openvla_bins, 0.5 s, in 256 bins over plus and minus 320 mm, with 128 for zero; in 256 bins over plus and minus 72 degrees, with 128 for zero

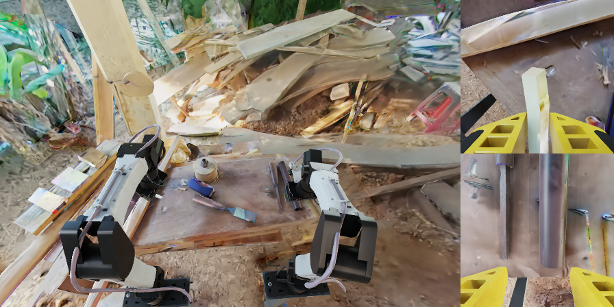R 256 163 820, -2 45 90, 99 -10 7, 48. L -276 139 746, -22 57 79, 44 -66 60, 16. Camera 826, -1 -65 -76

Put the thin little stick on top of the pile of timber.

128 128 128 128 128 128 130 73 133 119 130 122 124 0
